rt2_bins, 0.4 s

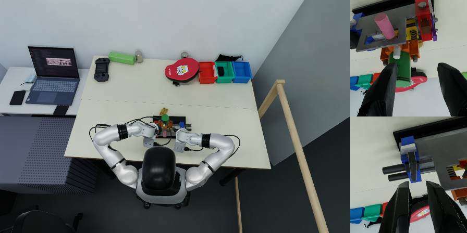R 272 -83 152, 47 1 -88, 17 98 10, 18. L 269 50 207, 48 -11 -87, 24 97 0, 41. Camera -155 -40 1126, 48 0 -88, 3 -100 2

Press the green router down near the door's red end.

0 139 127 144 183 135 127 255 128 128 128 128 128 128 0
